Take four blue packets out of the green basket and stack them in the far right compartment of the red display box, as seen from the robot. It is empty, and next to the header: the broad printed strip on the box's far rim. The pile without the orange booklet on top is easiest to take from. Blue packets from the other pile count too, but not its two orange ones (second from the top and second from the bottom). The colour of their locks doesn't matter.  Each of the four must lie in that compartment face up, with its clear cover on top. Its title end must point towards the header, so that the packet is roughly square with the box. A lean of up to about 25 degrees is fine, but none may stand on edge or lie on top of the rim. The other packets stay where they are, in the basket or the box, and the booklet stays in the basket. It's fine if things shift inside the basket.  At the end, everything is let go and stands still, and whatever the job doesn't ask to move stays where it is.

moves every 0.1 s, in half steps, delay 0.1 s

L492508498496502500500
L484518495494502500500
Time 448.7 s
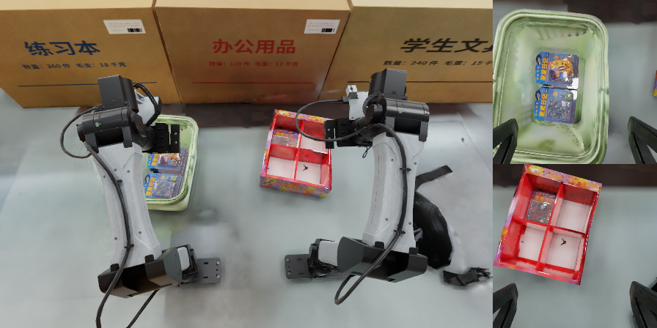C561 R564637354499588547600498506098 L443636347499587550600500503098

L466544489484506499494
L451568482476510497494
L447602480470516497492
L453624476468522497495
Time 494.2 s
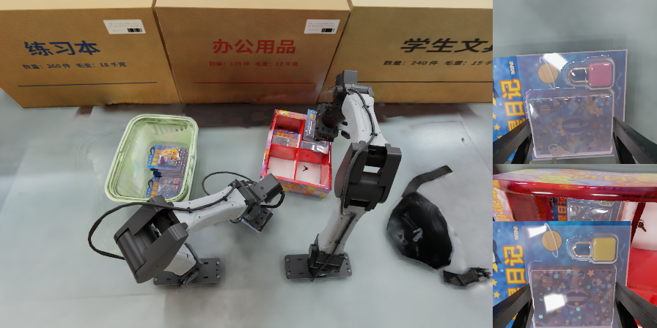C561 R562679390483594528480525405069 L507705321512598516580501440069

hold
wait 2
R500512498 L500506498500504498500
R502524498496498500500 L498516496
R504540496492498500500 L496524494500508498500
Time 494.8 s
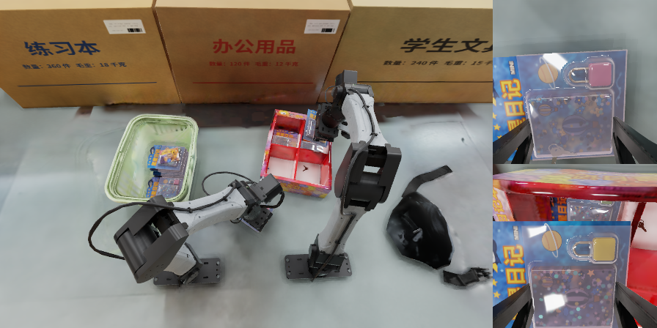C561 R562679390483594529480525405069 L506706321511598517580501440069

R506556492488500499500 L500528494500510496500
R508566490484498501500 L504524498500510496500
R511568488484498501500 L508520500500508496500
R509566488480498501500 L510512502500506496500
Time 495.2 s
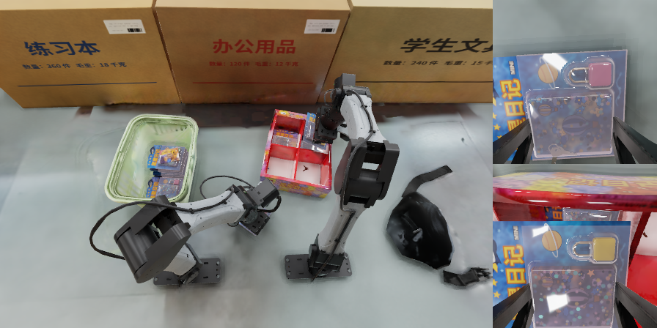C561 R562685390483595525479521404069 L505710320512598517579501438069

R505564484478498501500 L508508500498506496500
R503562486474498501500 L506504498
R502556494472496501500 L504504498
R502550498472496501500 L504504498
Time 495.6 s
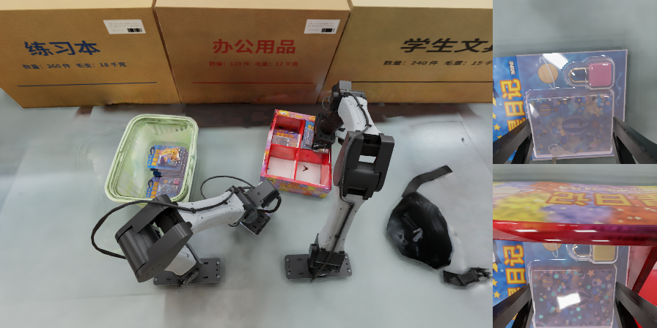C561 R563694390482597515479511403069 L506711320513598518578501438069

R500550494470498501500 L502504496
R500544490474498501500 L502504496
R500538494478498499500 L502502498
R500524490484498499500
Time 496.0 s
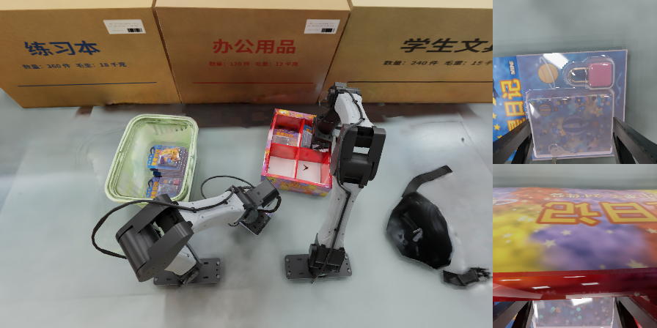C561 R564701392480598504480499402069 L506711320514598517577500436069

R500512490488498497500
R503506488492500498500
R501506486494500498500
R501506486494500498500
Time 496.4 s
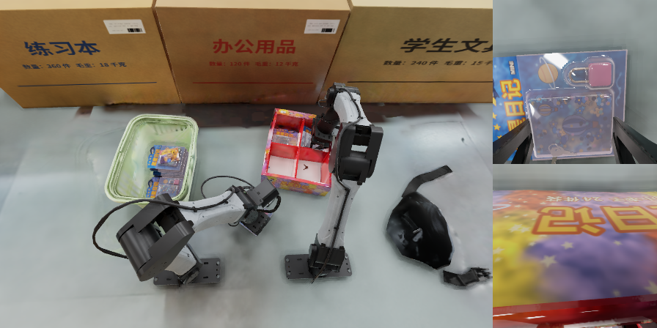C561 R564703392480598501480496402069 L506711320514598516577500436069

R501508488494500498500
R501508488494500498500
R501506488494500498500
R501506488
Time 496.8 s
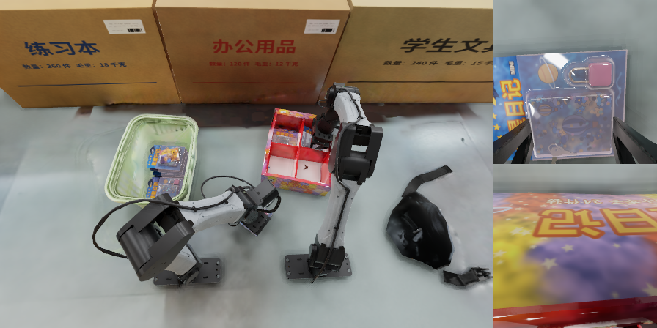C561 R564703392481598500480496402069 L506711320514598516577500436069

R499506488
R498506490
R498504494
R498502494
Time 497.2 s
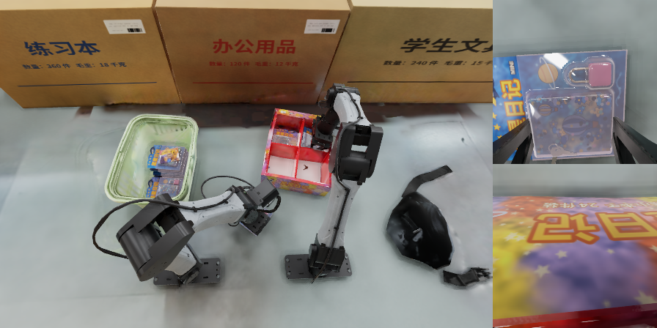C561 R565703392481598499480495402069 L506711320514598516577500436069

R498502494
R498502496
hold
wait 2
R498500498498500502514 L500500500500498500514
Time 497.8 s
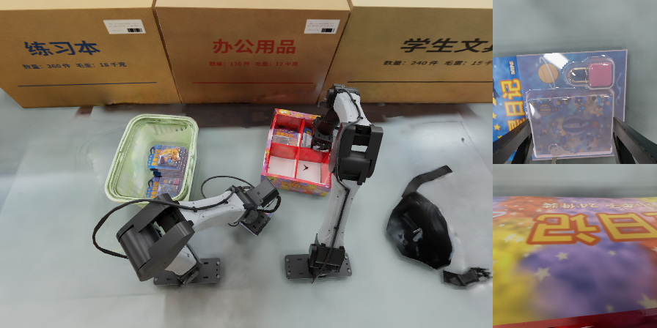C561 R565704391481598499480495402069 L506711320514598516577500436069

R498500498500500502506 L500500500500498500512
L500500500500500500508
hold
R500500506
